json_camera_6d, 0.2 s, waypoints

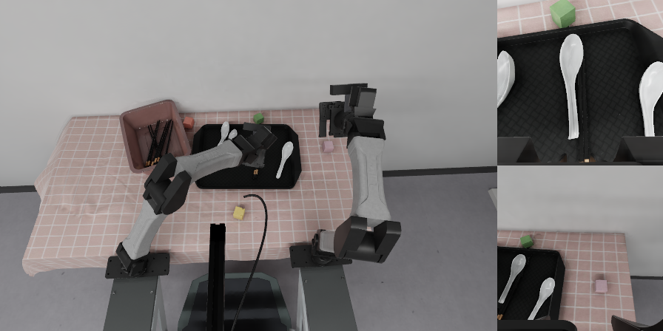R 264 -113 881, -5 -32 95, 100 -7 3, 73. L 23 -11 1062, 13 -10 99, 98 17 -11, 27. Camera 979, 0 -48 -88
{"right": {"position": [0.264, -0.113, 0.881], "rotation": [-0.058, -0.946, -0.319, 0.997, -0.072, 0.033], "gripper": 0.073}, "left": {"position": [0.023, -0.011, 1.062], "rotation": [0.154, -0.981, -0.121, 0.980, 0.167, -0.112], "gripper": 0.027}}

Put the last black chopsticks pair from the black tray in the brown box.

{"right": {"position": [0.264, -0.113, 0.881], "rotation": [-0.058, -0.946, -0.319, 0.997, -0.072, 0.031], "gripper": 0.073}, "left": {"position": [0.035, -0.006, 1.078], "rotation": [0.138, -0.982, -0.127, 0.981, 0.153, -0.121], "gripper": 0.027}}
